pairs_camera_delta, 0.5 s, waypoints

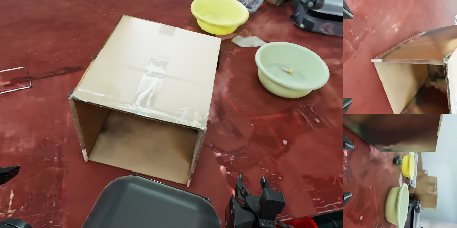R 239 197 837, 9 -63 78, 99 13 -1, 60. L -422 110 731, 46 -8 88, 78 50 -36, 105. Camera 910, 9 -65 -76

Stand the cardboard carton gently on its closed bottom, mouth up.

R: position x=-168 y=-46 z=-30 rotation rx=+30.7 ry=+8.1 rz=+4.3 grip=-1 | L: position x=+0 y=-4 z=+10 rotation rx=+0.8 ry=-0.7 rz=+2.0
